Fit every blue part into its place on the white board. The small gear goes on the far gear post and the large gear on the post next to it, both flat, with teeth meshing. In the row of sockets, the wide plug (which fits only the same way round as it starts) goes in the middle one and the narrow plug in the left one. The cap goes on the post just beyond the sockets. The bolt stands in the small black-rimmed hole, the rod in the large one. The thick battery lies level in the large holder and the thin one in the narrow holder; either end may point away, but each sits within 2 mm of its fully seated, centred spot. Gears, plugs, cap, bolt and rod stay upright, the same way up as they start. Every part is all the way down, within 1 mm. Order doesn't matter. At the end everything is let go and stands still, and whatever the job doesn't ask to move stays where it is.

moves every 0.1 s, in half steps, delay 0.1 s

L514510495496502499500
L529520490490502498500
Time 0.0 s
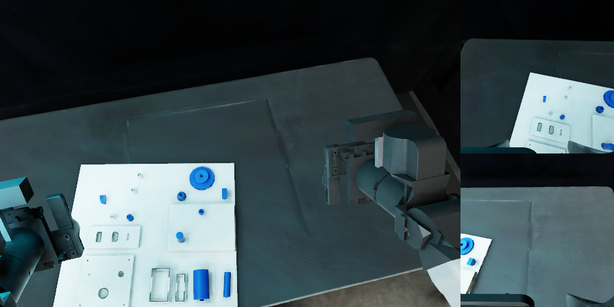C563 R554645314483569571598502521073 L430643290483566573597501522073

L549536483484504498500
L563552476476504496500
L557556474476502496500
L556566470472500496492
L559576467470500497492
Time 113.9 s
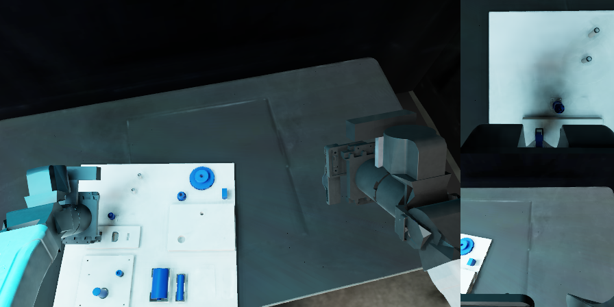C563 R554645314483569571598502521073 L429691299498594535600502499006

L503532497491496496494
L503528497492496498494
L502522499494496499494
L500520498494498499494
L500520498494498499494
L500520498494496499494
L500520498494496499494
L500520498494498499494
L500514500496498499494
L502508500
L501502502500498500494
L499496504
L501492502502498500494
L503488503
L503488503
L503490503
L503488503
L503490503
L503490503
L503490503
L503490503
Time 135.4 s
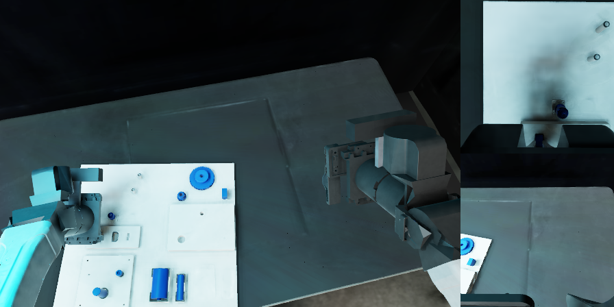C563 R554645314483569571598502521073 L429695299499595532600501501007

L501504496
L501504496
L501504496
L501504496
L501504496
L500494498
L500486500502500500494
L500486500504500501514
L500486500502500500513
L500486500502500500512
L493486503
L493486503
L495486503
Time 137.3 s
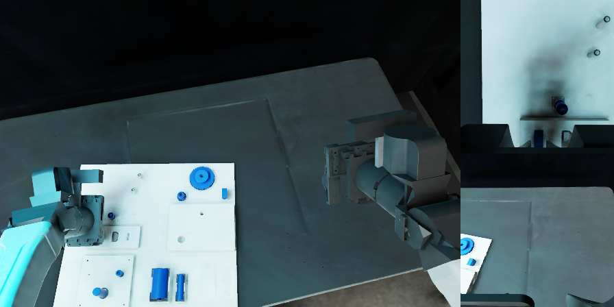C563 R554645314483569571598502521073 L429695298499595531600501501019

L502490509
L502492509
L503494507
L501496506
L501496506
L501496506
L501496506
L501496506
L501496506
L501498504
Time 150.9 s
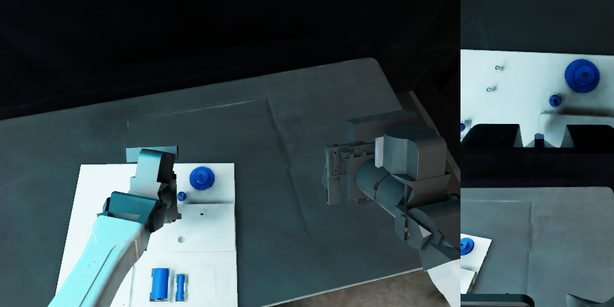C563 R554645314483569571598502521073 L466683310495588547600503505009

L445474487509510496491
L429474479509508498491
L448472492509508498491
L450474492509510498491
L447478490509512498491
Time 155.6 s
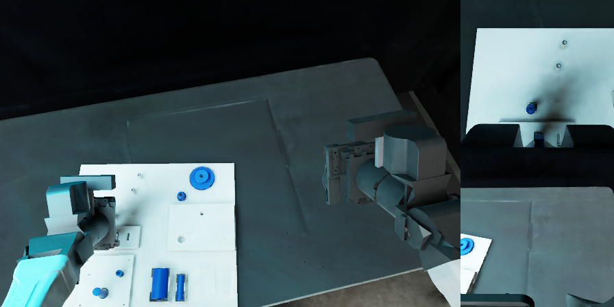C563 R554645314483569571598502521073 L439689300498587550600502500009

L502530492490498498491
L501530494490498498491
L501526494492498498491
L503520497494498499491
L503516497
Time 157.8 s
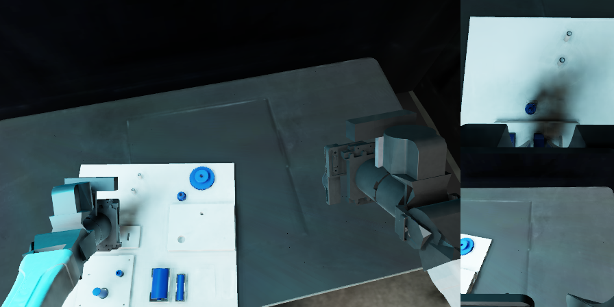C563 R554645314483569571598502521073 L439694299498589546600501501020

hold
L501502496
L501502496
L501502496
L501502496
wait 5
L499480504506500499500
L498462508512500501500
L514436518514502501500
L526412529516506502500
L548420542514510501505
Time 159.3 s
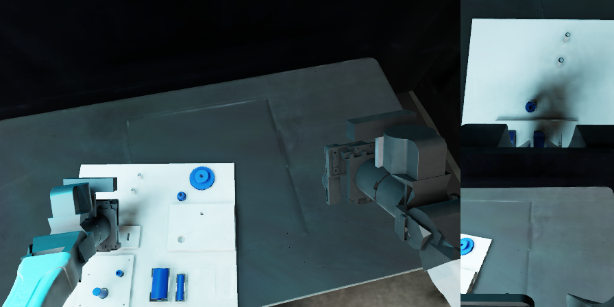C563 R554645314483569571598502521073 L439692299498588547600501501020

L567432563514512501505
L576448563508512500500
L576468559502512500500
L573486554498510501500
L574490550498510501500
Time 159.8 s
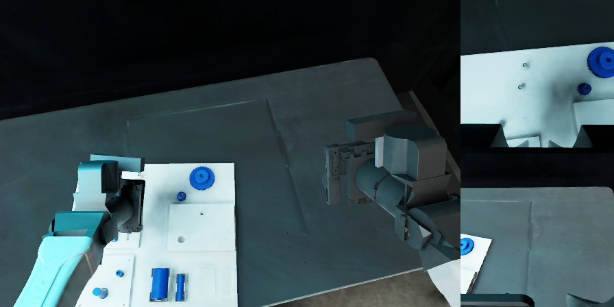C563 R554645314483569571598502521073 L454683308505587550599501489024

L570492551500508502507
L562494550501506502507
L552498543500504502500
L541498534500504502500
L530494530
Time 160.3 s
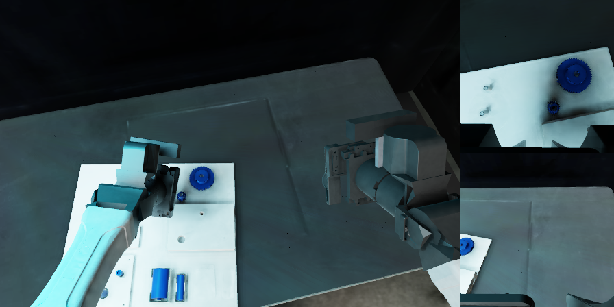C563 R554645314483569571598502521073 L467685315509588546598500481032

L523498526
L517502523
L513506522
L513506522
L515502524
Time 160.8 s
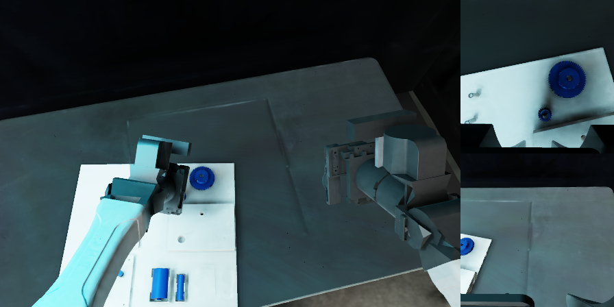C563 R554645314483569571598502521073 L471688316509589545598500479032

L515502524504500501500
L513504522
L511498523
L509492521
L509486521506498501500
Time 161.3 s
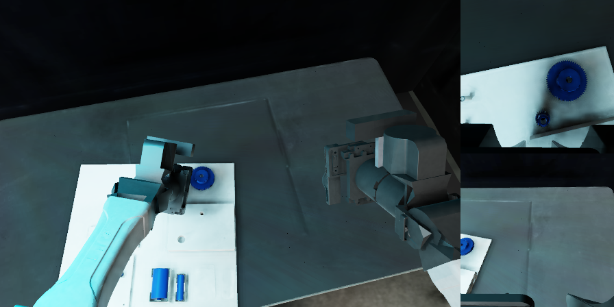C563 R554645314483569571598502521073 L472691317509589544598500479032

L509486521506498501500
L508486520506498501500
L508488520506498501500
L505490515
L502496509
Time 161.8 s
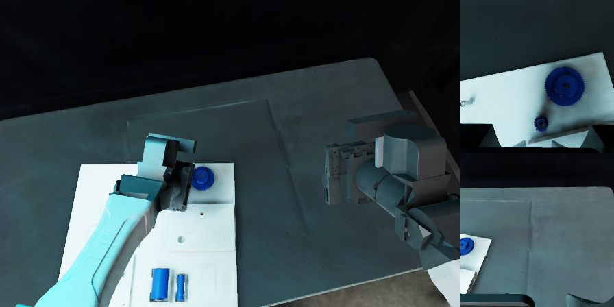C563 R554645314483569571598502521073 L473689319509589546598501479032

hold
hold
hold
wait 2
L505506505
L508514510
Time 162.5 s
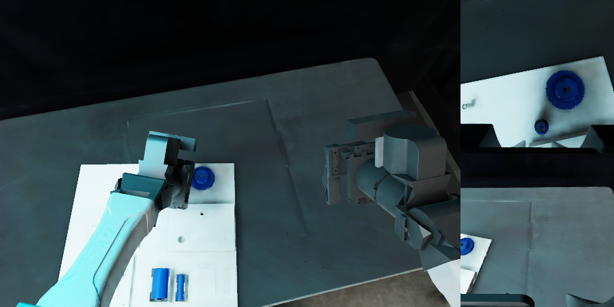C563 R554645314483569571598502521073 L473689320508588546598501480032

L509518512
L506514510
L504510509
L502510511
L502512511
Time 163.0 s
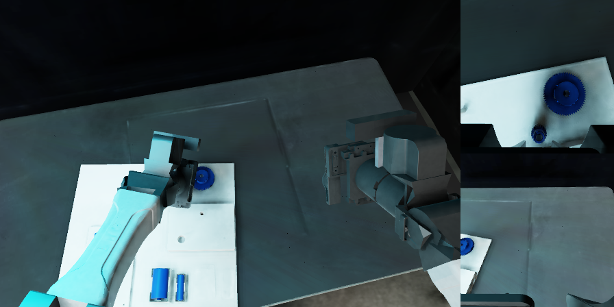C563 R554645314483569571598502521073 L475692322508589546598501480032

L502516509
L503512505
L501506504
hold
L501498504
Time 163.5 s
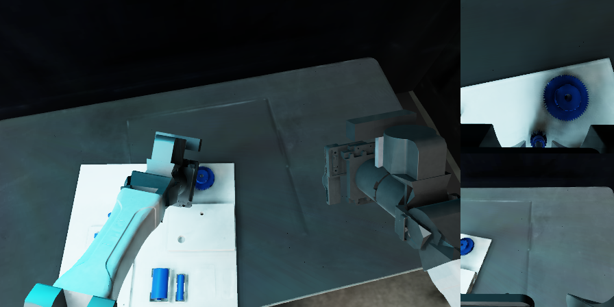C563 R554645314483569571598502521073 L475695323508589546598501480032

hold
hold
hold
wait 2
L500502500500502500468
L500502500500502500468
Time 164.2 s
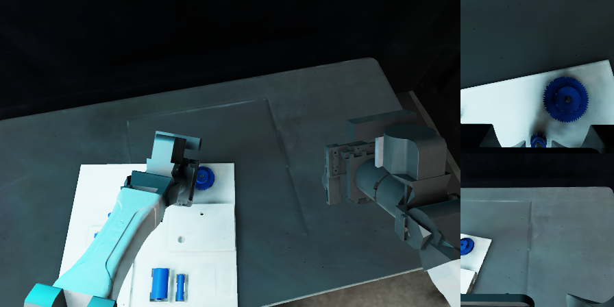C563 R554645314483569571598502521073 L475694323508588546598501480024

L500502500500502500484
L500500498500502500489
L500502498500500500489
L499502498500500500489
hold
L499502496
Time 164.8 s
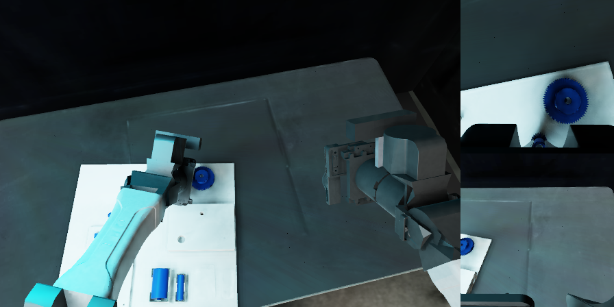C563 R554645314483569571598502521073 L475694324508588547598501480012

L499502496
L499502496
L499502496
L499502496
L499502496
L499502496
L499502496
L499502496
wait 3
L500486500502500499490
L501472502504500499490
L492438506506498499490
L483402510506496499490
L460394530511490498490
L442392554517484496490
L425410558517480496490
L413434555515478497490
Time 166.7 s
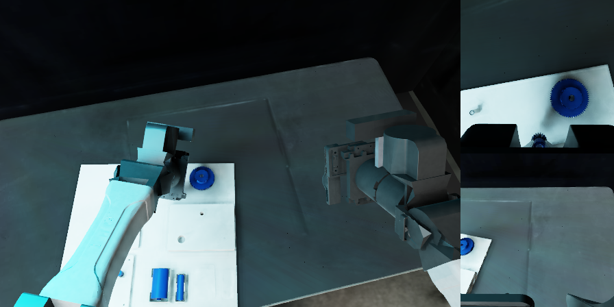C563 R554645314483569571598502521073 L470686324506589545599502484012

L415456554513480499490
L423474548508480500490
L445488534504486499490
L455506526500490500490
L462512524500492500490
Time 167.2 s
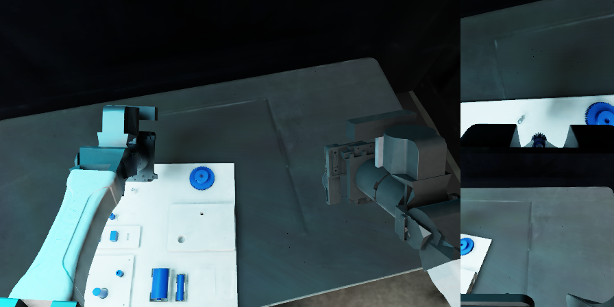C563 R554645314483569571598502521073 L456680332501586550600502496012

L461512528502490499490
L461508528504490499490
L467502527506492499490
L476500525506494499490
L480504522504496499490
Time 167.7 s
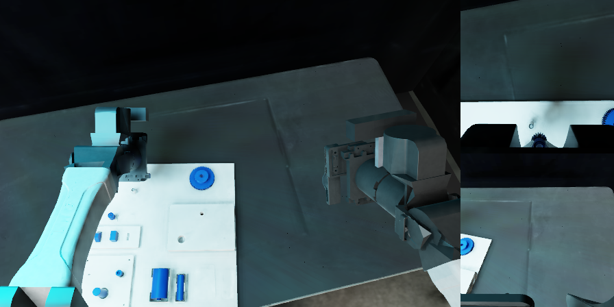C563 R554645314483569571598502521073 L451684333499587549600502499012

L481510518
L482514516
L482514516
L483514510
L484514507
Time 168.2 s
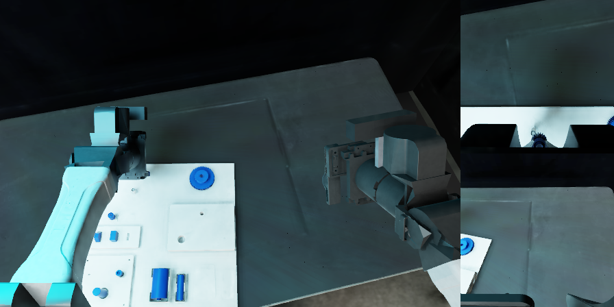C563 R554645314483569571598502521073 L451685335499586551600502500012

L485512505
L485512505
L485512505
L489510504
L495500505
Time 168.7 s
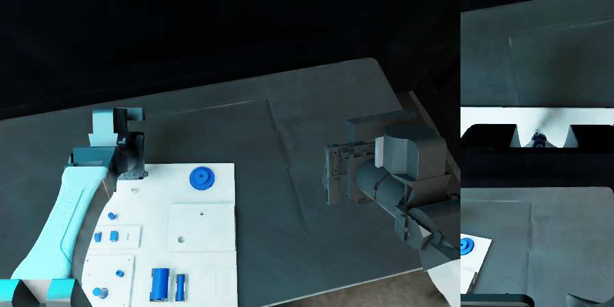C563 R554645314483569571598502521073 L449687335498587550600502501012

L501494506
L503494505
L503492505
L503494505
L501494504
L501494504
L501494504
L501494504
L501494504
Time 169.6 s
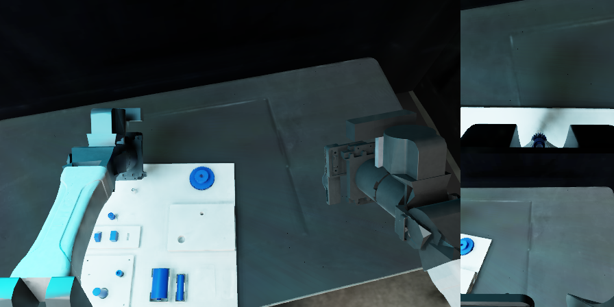C563 R554645314483569571598502521073 L449688336498587550600501501012

hold
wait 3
L500504498
L502506500
L502508500
L502510500
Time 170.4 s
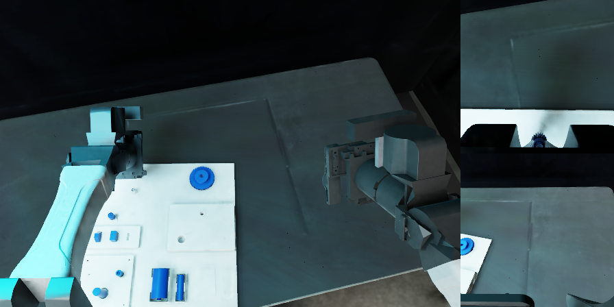C563 R554645314483569571598502521073 L449687336498586551600501501012

L502510500
L502512499
L503514497498502501490
L501516494
L502520492494502501490
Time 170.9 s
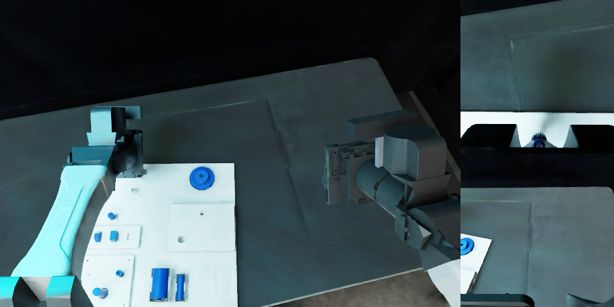C563 R554645314483569571598502521073 L449687337498586552600501501012

L502518492
L502518492
L502518492496502501490
L502520492494502501490
L502524490494502501490
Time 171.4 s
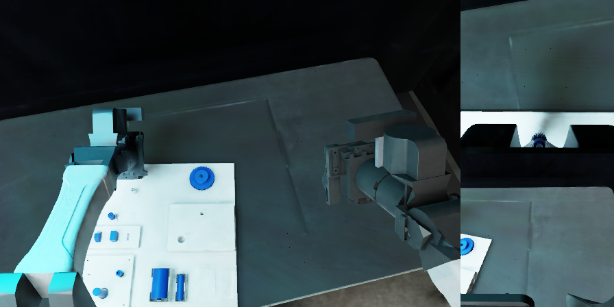C563 R554645314483569571598502521073 L449689337498586550600501501012

L502526492494500501490
L502528492494500501490
L502532492494500501490
L501536494492500500490
L502536492492500500490
L501536494494500501490
L501534494494500501490
L502534492494500501490
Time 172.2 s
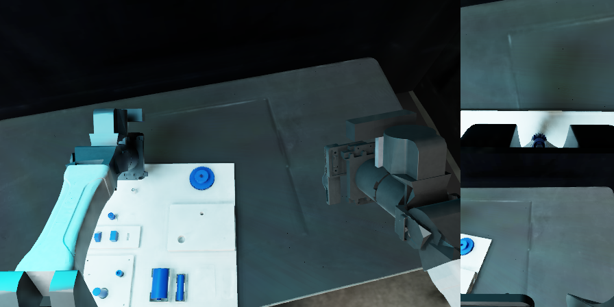C563 R554645314483569571598502521073 L449690337498587549600501501012

L501534494494500501490
L501534494494500501490
L501534494494500501490
L501534494494500501490
L501524494
L501506494
L501502494
L501502494
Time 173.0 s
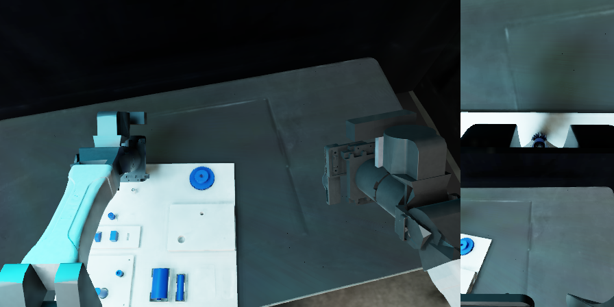C563 R554645314483569571598502521073 L449694337498588548600501501012

L499502494
L499502494
L499502494
L499502494
L499492496500500500490
L499482498502500500490
L500482498502500500514
L500482498502500500513
L499482498502500500512
L498480500
L500478500
L500478500
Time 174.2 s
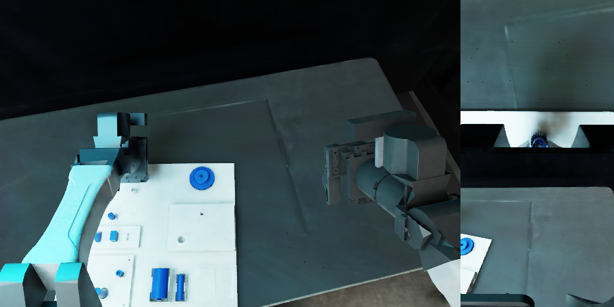C563 R554645314483569571598502521073 L449695336499588547600501501023

L500480502
L499480504
L499484504
L500490502
L500494502
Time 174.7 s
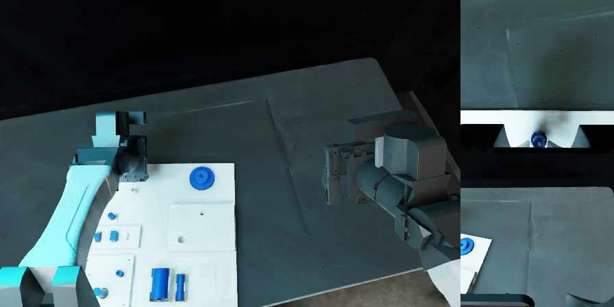C563 R554645314483569571598502521073 L449693336498588548600501501023

hold
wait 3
L499482504504500499500
L501466506508500500500
L513442505512504501500
L524424504512506501500
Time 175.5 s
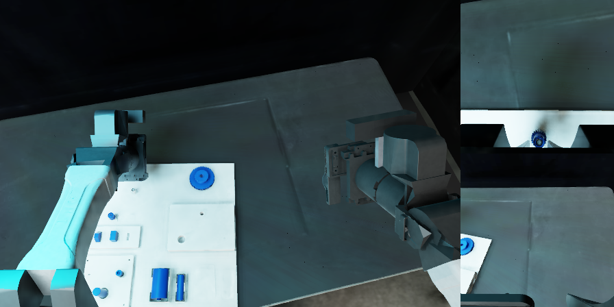C563 R554645314483569571598502521073 L449690336498587550600501501023

L550442495508512500513
L578468494504520501513
L590486492502522500505
L593498487500524500507
L590502484500524500509
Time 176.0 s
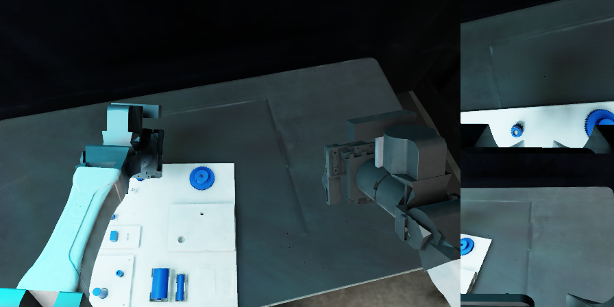C563 R554645314483569571598502521073 L460681335503585553600501492037

L583504480498522500505
L581512480498520500506
L573520480498518500507
L562524482496516499500
L550520487498512500500
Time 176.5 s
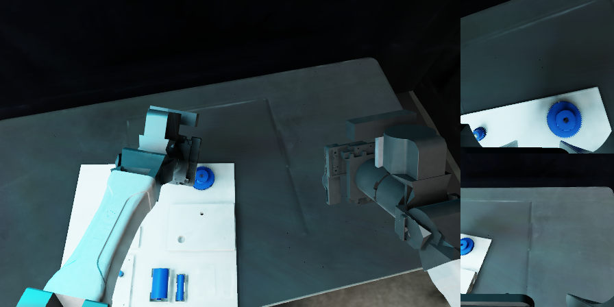C563 R554645314483569571598502521073 L476682331509585551598502479052

L539516493498510500500
L530524495498508500500
L524530495
L519536496
L518540492
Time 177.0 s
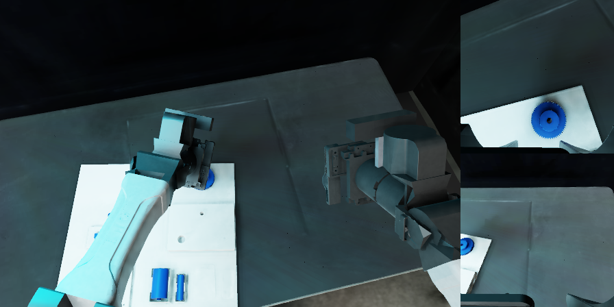C563 R554645314483569571598502521073 L481683331512585552597502475052

L518540494
L518542492
L516542493
L512540493
L510538494
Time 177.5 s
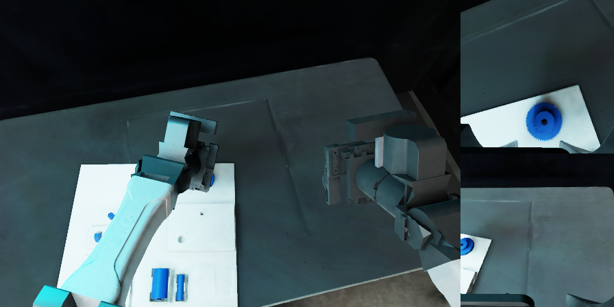C563 R554645314483569571598502521073 L483684330513584552596502474052

L508536494
L508536494
L508536494
L508536494
L508534494
L505530495
L501524496
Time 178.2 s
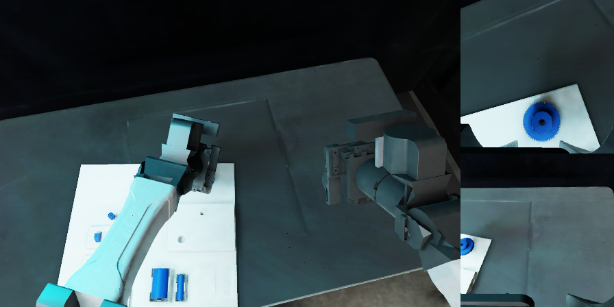C563 R554645314483569571598502521073 L484686330513585552596502473052

L500514498
L500504500
hold
hold
L504502511
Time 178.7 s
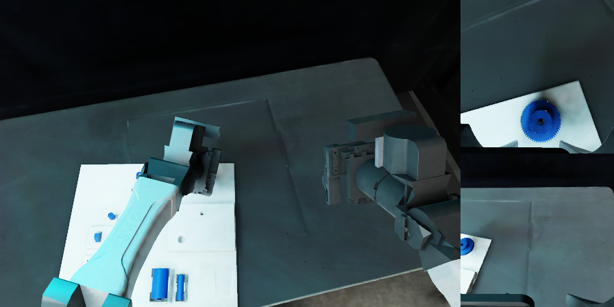C563 R554645314483569571598502521073 L484689329513586550596501473052

L508508518
L510510527
L513500532
L513488532507500497500
L513482530507500497500
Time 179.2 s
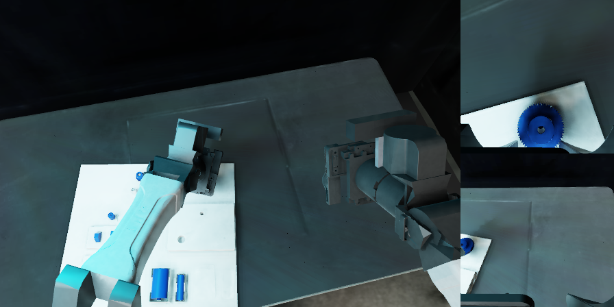C563 R554645314483569571598502521073 L485694331512587547596501473052

L512486526507502497500
L509492523
L508498520
L508498518
L507498516
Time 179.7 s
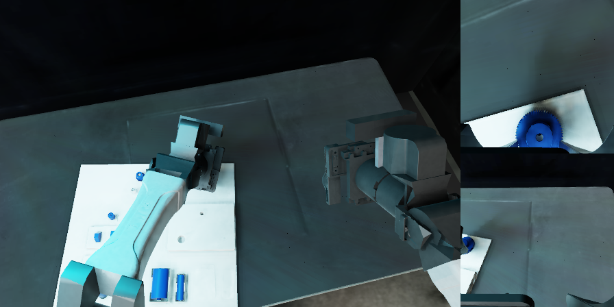C563 R554645314483569571598502521073 L486694333513586549596501473052

L505498512
L504498511
L504498509
L504498509
L504498509
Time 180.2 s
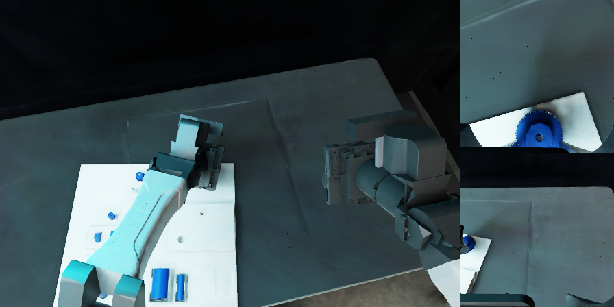C563 R554645314483569571598502521073 L486694334513586550596501473052

L503498505
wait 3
L501484502504500501500
L503468505506500499500
L503438507511500496500
L504408511517500496500
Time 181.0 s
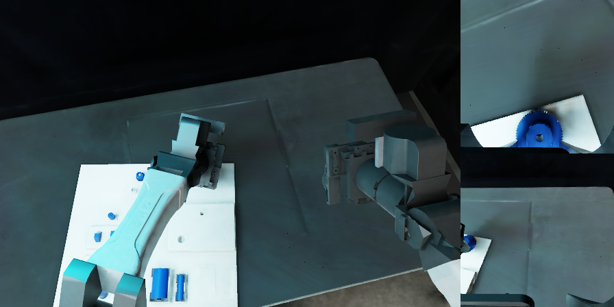C563 R554645314483569571598502521073 L487694335513586550596501473052

L495414495511500498500
L490420483506500499500
L487428478504500501500
L489434485
L491450488506500499500
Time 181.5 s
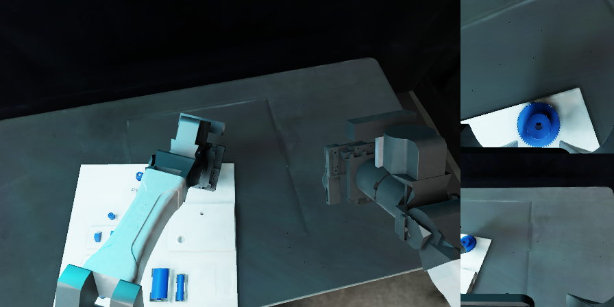C563 R554645314483569571598502521073 L486691332512587548596501473052

L490460489507500497500
L489466487506500499500
L489472487506500499500
L490470489509500498500
L490468491509500498500
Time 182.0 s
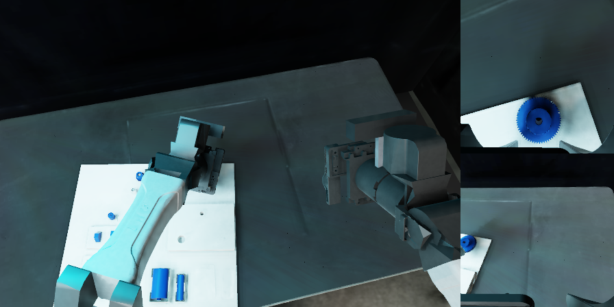C563 R554645314483569571598502521073 L486693331512588546596501473052

L490464491509500498500
L491458494509500498500
L491454496509500498500
L490452498511500498500
L492452498511500498500
